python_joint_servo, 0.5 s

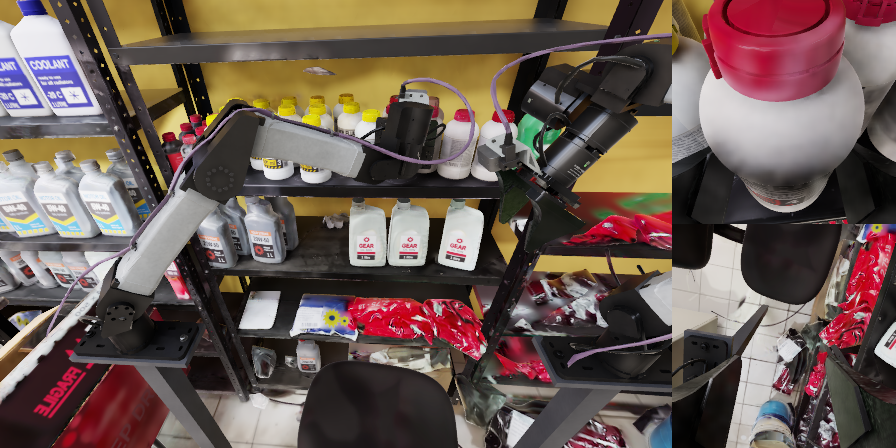R joints 34 62 61 -75 -30 -62, 120 -247 61, -10 54 -84, 98 18 -1, 69. L joints -63 137 112 15 -56 -6, 408 -92 73, 99 -12 -10, -12 -99 -3, 74. Camera -293 4 375, 80 8 -59, 7 -100 -4
right.servo_j([0.595, 1.081, 1.066, -1.301, -0.528, -1.084])
right.gripper.move(0.069)
left.servo_j([-1.094, 2.384, 1.955, 0.258, -0.972, -0.110])
left.gripper.move(0.074)

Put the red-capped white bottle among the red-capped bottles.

right.gripper.move(0.070)
left.servo_j([-1.094, 2.391, 1.941, 0.304, -0.956, -0.102])
left.gripper.move(0.033)
